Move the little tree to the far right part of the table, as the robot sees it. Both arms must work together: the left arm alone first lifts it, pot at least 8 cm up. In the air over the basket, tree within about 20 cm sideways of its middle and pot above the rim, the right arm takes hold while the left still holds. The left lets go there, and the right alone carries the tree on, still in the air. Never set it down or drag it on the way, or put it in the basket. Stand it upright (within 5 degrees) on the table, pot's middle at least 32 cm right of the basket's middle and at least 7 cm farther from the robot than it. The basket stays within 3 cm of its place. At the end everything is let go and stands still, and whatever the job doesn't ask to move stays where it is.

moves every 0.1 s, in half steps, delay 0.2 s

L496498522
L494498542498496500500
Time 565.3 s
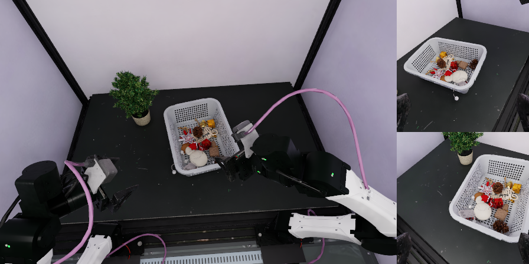C556 R518644329442553561577512563092 L451640312568539562563512423091

L489496581496496498500
L493490604496500498500
L482490635500498496500
L473488652504496496500
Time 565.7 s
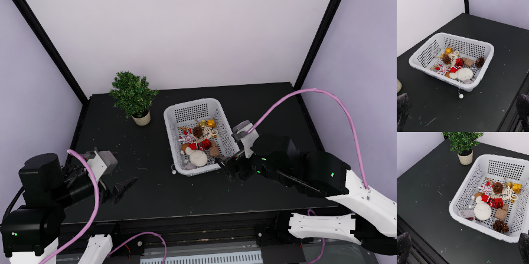C556 R518644329442553561577512563092 L448642321565542564568507427091

L461490655508494497500
L453492653512494495500
L444496644516496495500
L436496637518496496500
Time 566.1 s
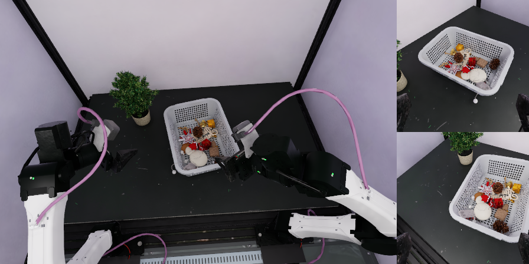C556 R518644329442553561577512563092 L440648348560547564574499432091

L429504630518498496500
L423508624520498498500
L416510615522498498500
L412514609522498498500
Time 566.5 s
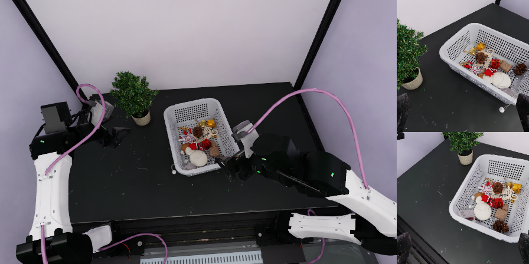C556 R518644329442553561577512563092 L427657369557548567578493438091

L405520600522498498500
L402528594522498498500
L398534586522498498500
L397538579522498498500
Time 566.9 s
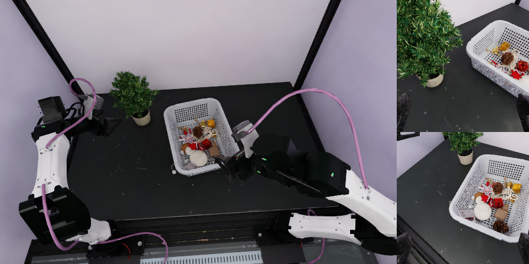C556 R518644329442553561577512563092 L411670384554547570582490444091

L417532575522500500500
L437526575522500500500
L478504566524504502500
L505484561524506502500
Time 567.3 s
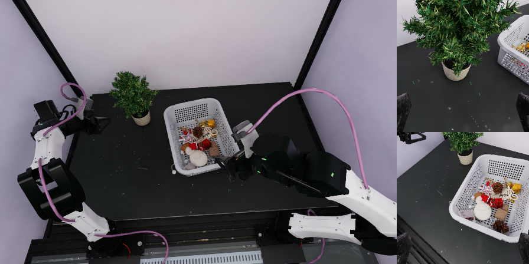C556 R518644329442553561577512563092 L398682393551546572585488448091

L512464543522506502500
L514460527518506502500
L509464517514504501500
L505468512510504501500
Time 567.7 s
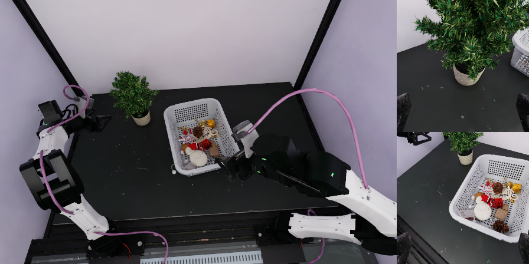C556 R518644329442553561577512563092 L397684399551543575584492447091

L505470510510504501500
L505472510510504501500
L505474508508504499500
L505480506506504499500
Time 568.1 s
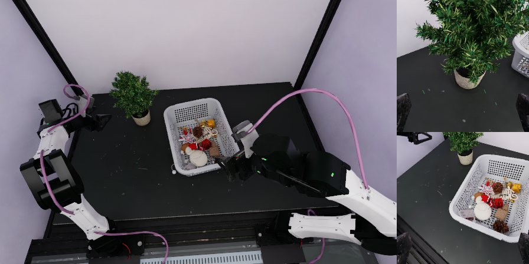C556 R518644329442553561577512563092 L397683400551542576585493447091

L504486502
L504494500
hold
L502504498
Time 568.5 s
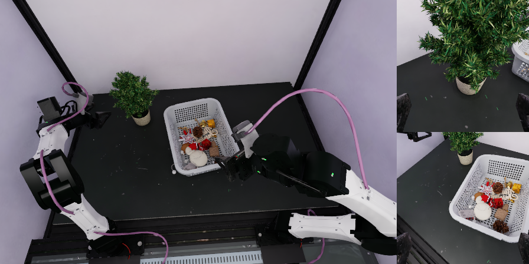C556 R518644329442553561577512563092 L398680401552539576584495446091

L500504498
L500504498
L500504500
L500504498
L500504498
L500504500
L500504500
L500504500
L513510511498500500474
L526514522498500500474
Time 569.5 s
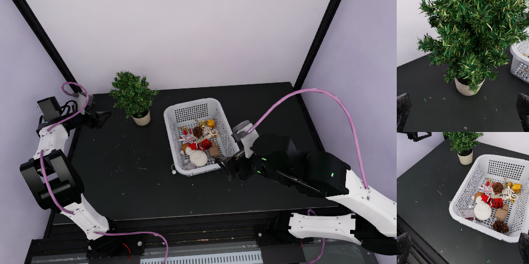C556 R518644329442553561577512563092 L398679401552539576583495445087

L537522535498500500484
L536526543
L526530544498494502500
L516528546500492502500
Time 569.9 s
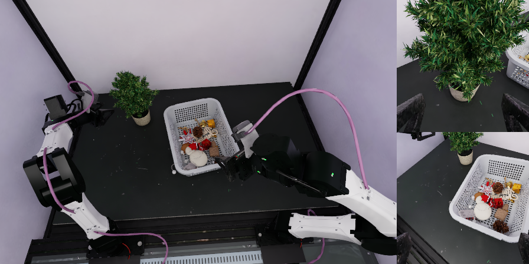C556 R518644329442553561577512563092 L405681404556538574581493442066

L509526541500492504500
L503520536502492504500
L501516532502492504500
L499510532503492506500
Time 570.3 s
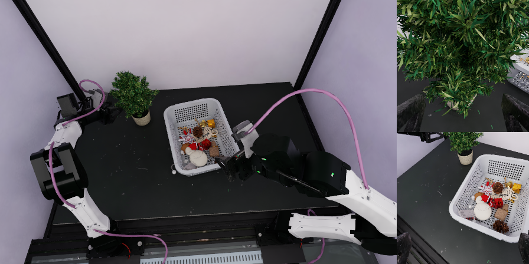C556 R518644329442553561577512563092 L410687410556539573581491442066

L496502526503492506500
L492498519503492506500
L487492515504492504500
L485490513504492504500
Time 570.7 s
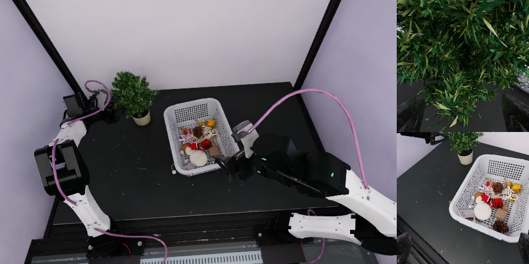C556 R518644329442553561577512563092 L411689412556540573581491442066

L485490513504494504500
L487492511503494506500
L487492511504494504500
L491496507502496504500
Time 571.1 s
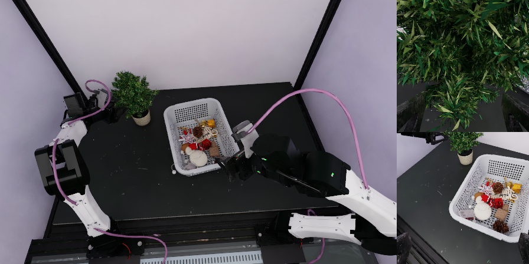C556 R518644329442553561577512563092 L411688413555539574582492443066

L494498503
L496498502
hold
hold
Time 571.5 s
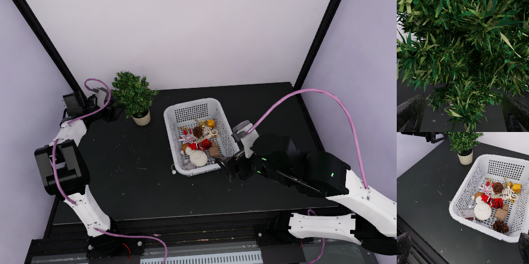C556 R518644329442553561577512563092 L409687414553539575583494445066

L502504498
L502502498
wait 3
L502502496
hold
hold
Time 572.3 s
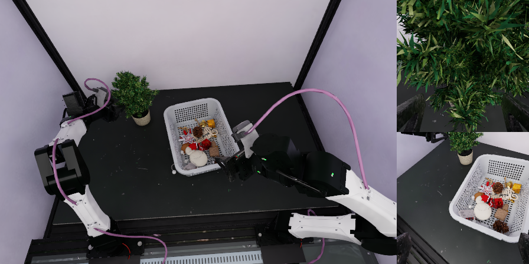C556 R518644329442553561577512563092 L409687414553540575583494445066

hold
L500500498502500500460
L500500498502500500460
L500500498502500500460
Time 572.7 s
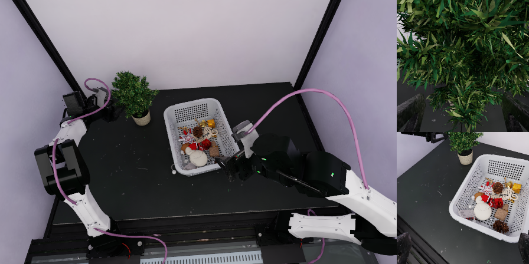C556 R518644329442553561577512563092 L409687414553540575583494445051

L502500498502500500465
L502500498500500500467
L502502498500500500467
L500502498500500498468
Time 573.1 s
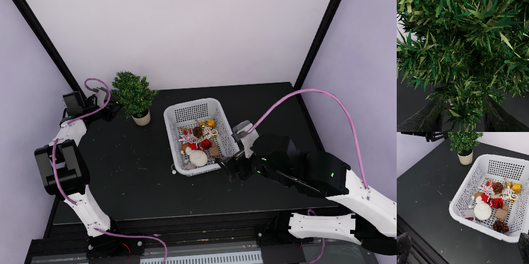C556 R518644329442553561577512563092 L409687414552540575583494445033

L506448501512504499490
L512394503524508502490
L518354502524508502490
L522316500522508502490
L526276498526508502490
L531254493530508503490
L550258480528508502490
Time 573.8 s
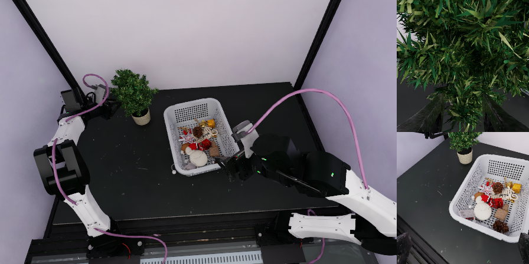C556 R518644329442553561577512563092 L410679415553541574583493445033

L565274469522506500490
R497484510 L596302458518508500490
R496468518502500498500 L617326452516508497490
R491438533504500498500 L641352444516506497490
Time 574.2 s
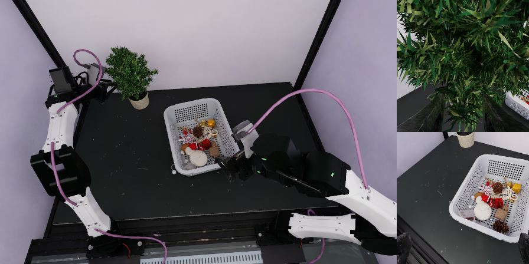C556 R518644329441553561577512563092 L416654415554537575582497443033

R490410545508500499500 L654366441518506498490
R491398555508500499500 L658384441518504498490
R493398558510498497500 L653400445518502496490
R501404562510496495500 L647424448514498495490
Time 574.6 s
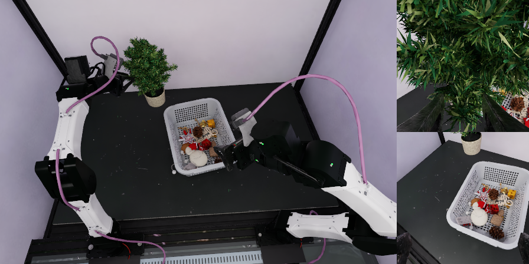C556 R516634337444553564579510560092 L441645408559539571578496437033

R504406565511496493500 L640438458510496495490
R512418571511496491500 L623438466513494493490
R514428575511494491500 L609430471517492493490
R525444578513494489500 L576426482519490492490
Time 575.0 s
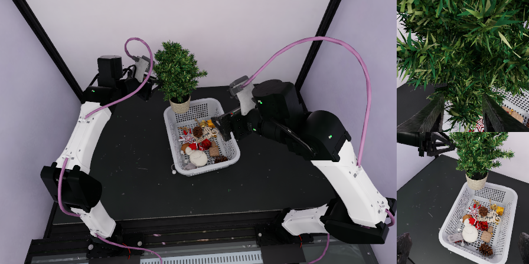C556 R516616352447549569581505558092 L470646399562545564574493433033

R533450579515494489500 L553424490521490492490
R520472572513492489500 L522420502523490490490
R504490565511490491500 L505416508525490488490
R486510545504488494500 L495412514525490488490
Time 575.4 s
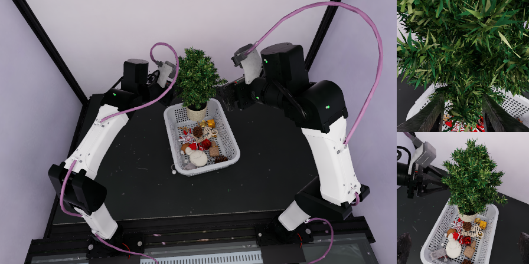C556 R521609366452546574583499555092 L480647395562548563574492433033

R479510532504490498500 L497412514525494486490
R482498519506492501500 L499410510527496486490
R487486513508494503500 L501408510527496486490
R491478507510496505500 L501410510527498486490
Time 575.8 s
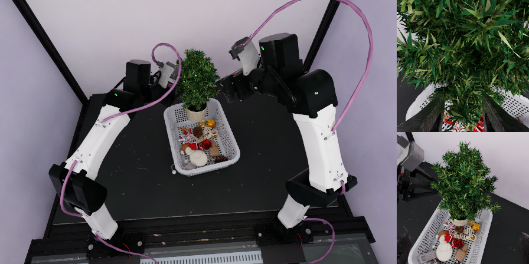C556 R520614372451551571581496558092 L480648395559549564576492435033

R494476505510498505500 L501414510527498488490
R496476504510498505500 L503432508523500490490
R496476504510498505500 L502454504517500493490
R496478502510498505500 L500474500510500497490
